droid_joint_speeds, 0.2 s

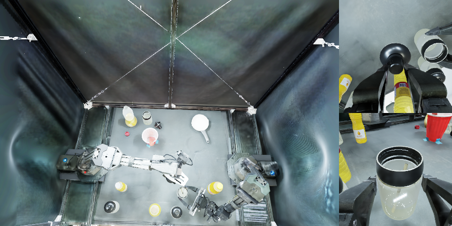R joints 51 28 38 85 -79 -25, -144 -85 82, 48 86 -16, 88 -48 2, 61. L joints -9 31 -38 0 97 -67, -82 -15 197, 1 1 -100, -54 -84 -1, 22. Camera -221 8 1250, 44 -1 -90, 3 -100 2

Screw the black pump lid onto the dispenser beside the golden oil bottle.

[-0.36, -0.03, 0.09, -0.19, 0.08, 0.06, 0.31, 0.00, 0.00, 0.00, 0.00, 0.00, 0.00, 1.00]
